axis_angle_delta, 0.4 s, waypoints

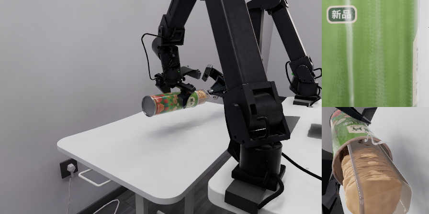R 298 -137 112, 28 94 -21, 46 -33 -83, 8. L 347 23 101, 7 -36 -93, -96 22 -15, 69. Camera -77 667 326, 58 -76 -30, -80 -60 0

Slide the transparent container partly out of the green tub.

right position: 0.0 -0.1 0.0; gripper: 2.2
left position: 0.0 0.1 0.0; rotation: 0.77 -0.58 0.26 0.2; gripper: 5.7
